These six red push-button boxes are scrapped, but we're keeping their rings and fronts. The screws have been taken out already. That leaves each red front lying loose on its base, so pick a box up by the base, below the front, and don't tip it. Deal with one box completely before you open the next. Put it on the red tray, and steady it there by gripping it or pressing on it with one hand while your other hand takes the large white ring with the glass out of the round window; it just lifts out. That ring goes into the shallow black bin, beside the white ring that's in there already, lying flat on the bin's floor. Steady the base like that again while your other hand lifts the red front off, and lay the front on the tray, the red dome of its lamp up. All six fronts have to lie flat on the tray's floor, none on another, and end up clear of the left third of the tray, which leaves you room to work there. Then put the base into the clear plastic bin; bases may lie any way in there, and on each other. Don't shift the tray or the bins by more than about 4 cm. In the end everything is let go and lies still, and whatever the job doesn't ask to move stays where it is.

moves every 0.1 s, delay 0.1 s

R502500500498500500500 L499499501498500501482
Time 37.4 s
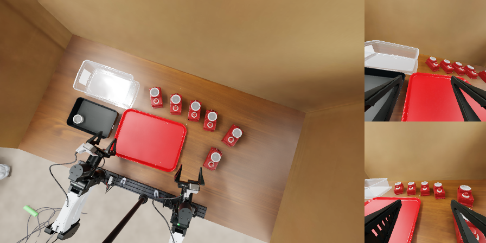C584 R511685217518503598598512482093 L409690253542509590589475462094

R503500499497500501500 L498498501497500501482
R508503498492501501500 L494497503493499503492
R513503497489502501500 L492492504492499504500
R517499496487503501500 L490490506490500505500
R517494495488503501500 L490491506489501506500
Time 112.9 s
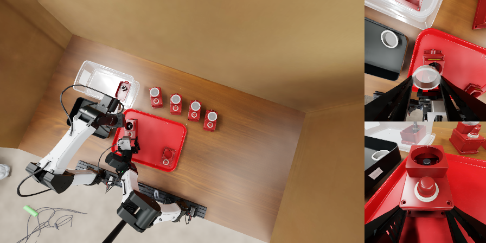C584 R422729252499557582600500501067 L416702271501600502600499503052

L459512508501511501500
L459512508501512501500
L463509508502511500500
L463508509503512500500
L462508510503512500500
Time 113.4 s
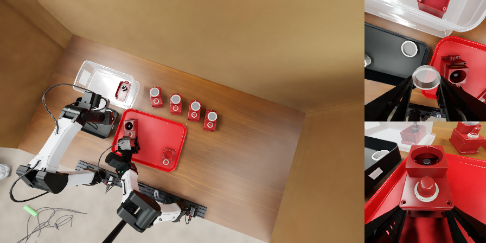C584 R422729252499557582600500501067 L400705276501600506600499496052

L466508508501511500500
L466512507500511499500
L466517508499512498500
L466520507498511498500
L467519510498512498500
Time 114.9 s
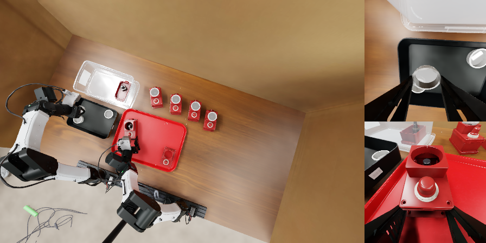C584 R422729252499557582600500501067 L351716289502599517596503471052

L498521508501505495500
L501524505500504495500
L502525500498502494500
L503527495496502494500
L503527495496501494500
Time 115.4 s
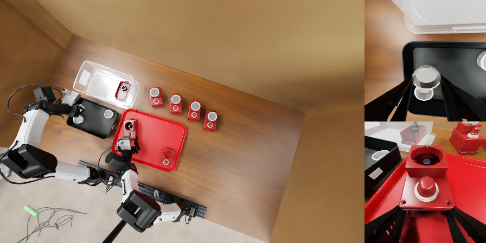C584 R422729252499557582600500501067 L349719292502598520594504467052

L503526495497501494500
L504522495497501494500
L506521496497502495500
L507521499498503495500
L508521499498503495500
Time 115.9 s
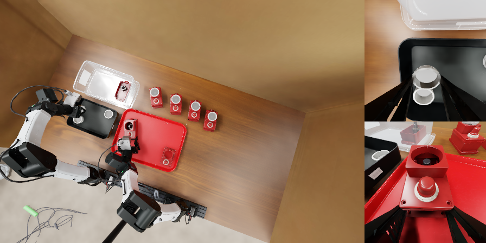C584 R422729252499557582600500501067 L348723291502598520595504468052

L508520498498503495500
L508518497497502495500
L508517497497502495500
L507516497497502495500
L507516497497502495500
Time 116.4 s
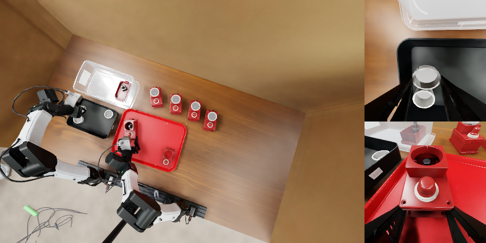C584 R422729252499557582600500501067 L348724292502598521594505467052

L507516497497502495500
L507516497497502495500
L506515497497502495500
L506515498497502495500
L506513498498502495500
L506510499499502496500
L506509499499502496500
L505509499498502496500
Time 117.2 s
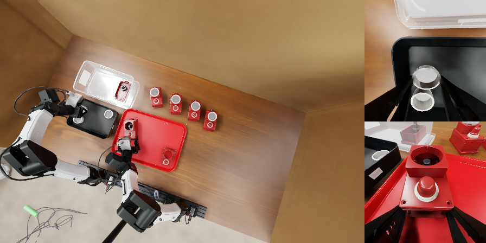C584 R422729252499557582600500501067 L349726291504598520594503467052

L505509499498502496500
L505508499499502497500
L505508499499502497500
L505508499499502497500
L504507499499502497500
L504507499499501497500
L505507499499501497500
L505507499499501497500
L504507499499501497500
L504507499499501497500
L504507499499501497500
L504507500499501497500
L504507500499501497514
R500500500 L504507500499501497510
L504506499499501497505
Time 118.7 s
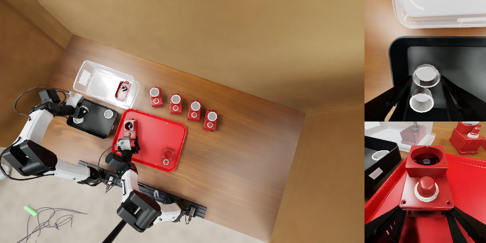C584 R422729252499557582600500501067 L349726291504598519594502466059

L503506499499501497500
L502494503500501498500
L500482507502501499500
L500467508
L500454510504501500500
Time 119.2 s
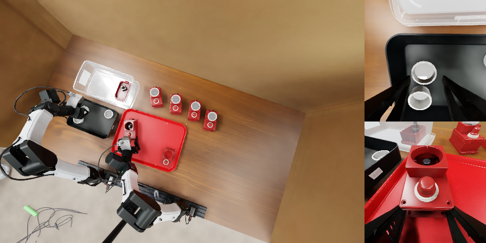C584 R422729252499557582600500501067 L350725290506598517594500466062

L500454510505501500500
L512458506505500501500
L525465499503499500500
L533470495501498500500
L536477492500495500500
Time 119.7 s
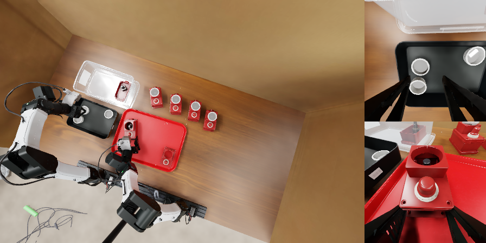C584 R422729252499557582600500501067 L354714290507598516594499465062

L537484487499492501500
L538489484497490501500
L538490483496489502520
L537490484497488502520
L534491485497488503510
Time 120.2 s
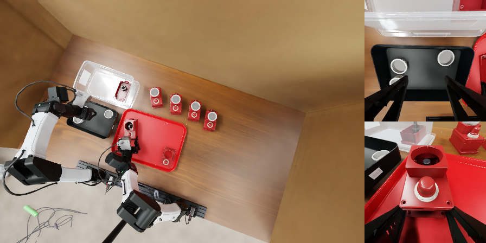C584 R422729252499557582600500501067 L372710285507599513595498469076

L534490484497487503500
L535491484497487503500
L531491486498487502500
L531488489500487502500
L532485492501487502500
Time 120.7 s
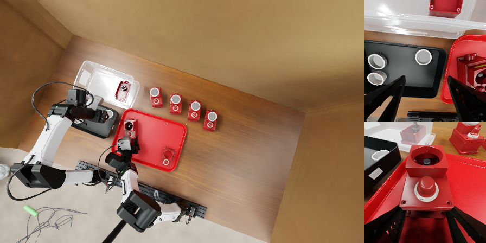C584 R422729252499557582600500501067 L389708281505600508597497477081

L531484494501488502500
L532488493500488502500
L533491495499488502500
L534493495498488501500
L535494495498488501500
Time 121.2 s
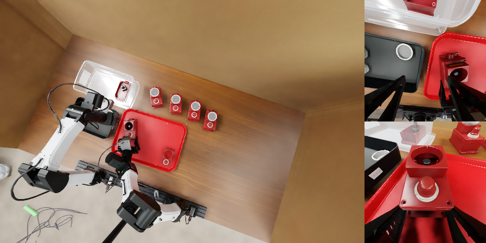C584 R422729252499557582600500501067 L405707275503600504599498486081

L537497493497488502500
L536498493497488502500
L532506491498489503500
L525514489498489503500
L520518487497491504500
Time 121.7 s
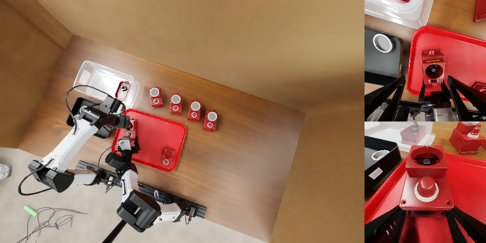C584 R422729252499557582600500501067 L420707270502600500600498494081

L512518489497492504500
L504520491498493503500
L500520493500495502500
L497519493500496502500
L498514494500497502500
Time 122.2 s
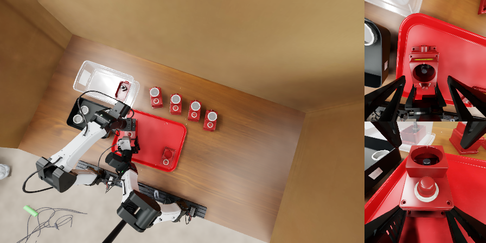C584 R422729252499557582600500501067 L425714266501600498600499500081

L498509496
L498505497
L498505498
L498505498
L498506498
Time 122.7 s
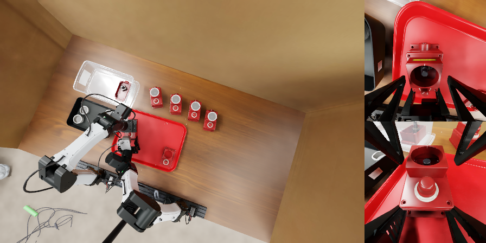C584 R422729252499557582600500501067 L425718264501600498600499502081

L497506498
L497503499
L498501500
hold
hold
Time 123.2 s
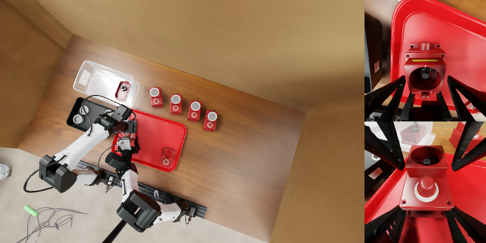C584 R422729252499557582600500501067 L425720264501600497600499502081

hold
hold
hold
hold
hold
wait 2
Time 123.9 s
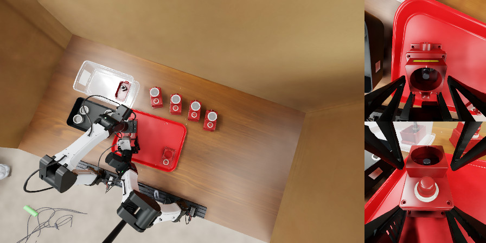C584 R422729252499557582600500501067 L424720264500600498600500503081

hold
hold
L500499500500500500466
L500499500501500500466
L500499500500500500483
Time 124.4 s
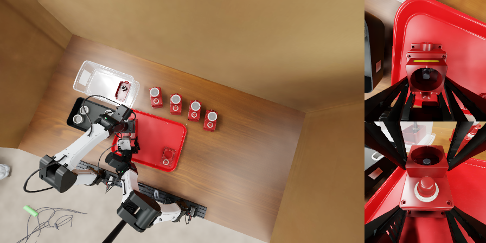C584 R422729252499557582600500501067 L424720264499600498600501503060

L500499500500500500492
L500499500500500500492
L500499500500500500492
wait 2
L502491503502500499490
L504483507503500498490
L505475508503500498490
L506467509504500497490
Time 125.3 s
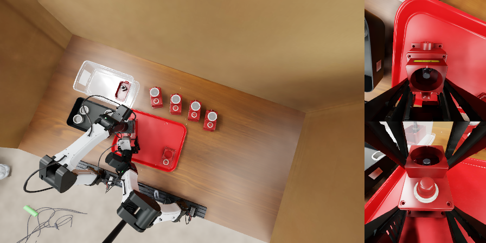C584 R422729252499557582600500501067 L424719264499600498600501503056

L506464511505500497490
L505465511504500497490
L502473517503501498490
L499481522501501499490
L499487522
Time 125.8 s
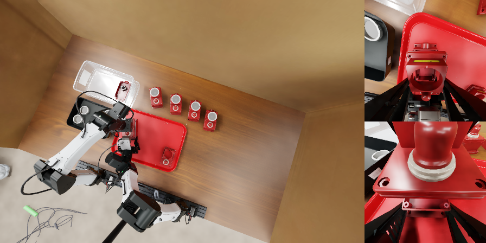C584 R422729252499557582600500501067 L425708266499600499600501503056

L498495521
R500500500500500500528 L498500514
R500500500500500500528 L499501510
R500499500500500500523 L499500508
R500496501 L499501507
